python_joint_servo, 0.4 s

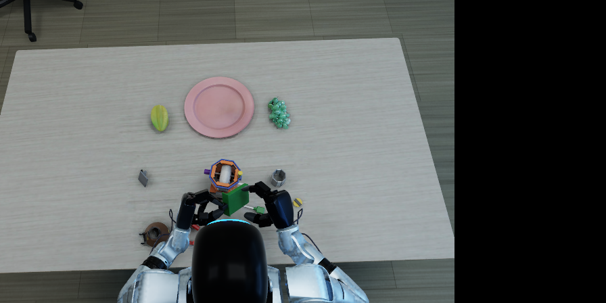R joints -3 -45 30 -28 -21 -2 -39, 215 -45 184, 11 97 -22, 72 8 69, 68, tips -53 43 120, -56 121 128, -62 41 42. L joints -11 28 -31 5 7 -45 32, 204 20 193, 7 -100 1, 72 6 69, 11, tips 5 79 129, 4 93 126, 45 43 58. Camera -10 0 1082, 38 0 -92, -4 -100 -1
right.servo_j([-0.044, -0.793, 0.520, -0.489, -0.367, -0.041, -0.677])
right.gripper.move(0.068)
right.move_thumb(-0.053, 0.043, 0.120)
right.move_index(-0.056, 0.121, 0.128)
right.move_middle(-0.062, 0.041, 0.042)
left.servo_j([-0.190, 0.490, -0.545, 0.094, 0.118, -0.787, 0.567])
left.gripper.move(0.011)
left.move_thumb(0.005, 0.079, 0.129)
left.move_index(0.004, 0.093, 0.126)
left.move_middle(0.045, 0.043, 0.058)

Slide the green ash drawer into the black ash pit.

right.servo_j([-0.041, -0.795, 0.511, -0.500, -0.361, -0.035, -0.676])
right.gripper.move(0.075)
right.move_thumb(-0.053, 0.044, 0.120)
left.gripper.move(0.000)
left.move_index(0.004, 0.094, 0.126)
